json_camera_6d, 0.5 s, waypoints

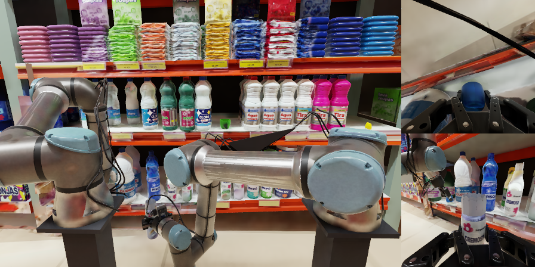R -228 384 1071, -52 6 85, 84 -14 52, 48. L -537 349 1288, 20 74 64, -92 -9 38, 54. Camera 866, -2 -97 -25
{"right": {"position": [-0.228, 0.384, 1.071], "rotation": [-0.154, -0.988, -0.026, 0.840, -0.144, 0.524], "gripper": 0.048}, "left": {"position": [-0.537, 0.349, 1.288], "rotation": [-0.339, 0.665, -0.665, -0.920, -0.086, 0.383], "gripper": 0.054}}

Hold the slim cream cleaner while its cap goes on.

{"right": {"position": [-0.237, 0.393, 1.065], "rotation": [-0.169, -0.985, -0.029, 0.824, -0.157, 0.544], "gripper": 0.007}, "left": {"position": [-0.537, 0.349, 1.288], "rotation": [-0.340, 0.665, -0.665, -0.920, -0.087, 0.383], "gripper": 0.014}}
